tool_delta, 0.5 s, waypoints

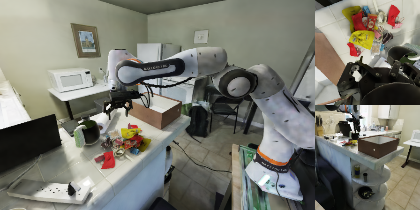R -207 352 588, -11 99 0, -84 -10 -54, 87. Camera 471, 1 42 91, 100 -2 0

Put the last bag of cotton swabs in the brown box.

R497515510499497503500
